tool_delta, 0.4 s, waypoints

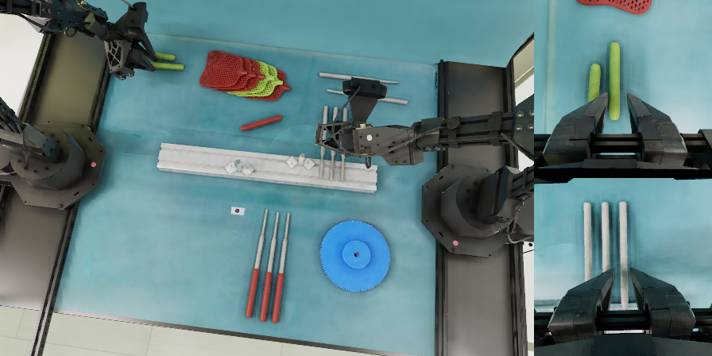R 191 854 353, 4 91 41, 99 2 -13, 18. L -271 873 559, 57 82 -4, -7 0 -100, 20. Camera 897, 1 96 29, 100 -1 0

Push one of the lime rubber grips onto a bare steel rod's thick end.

R495501509496499499499 L495497507498499498499
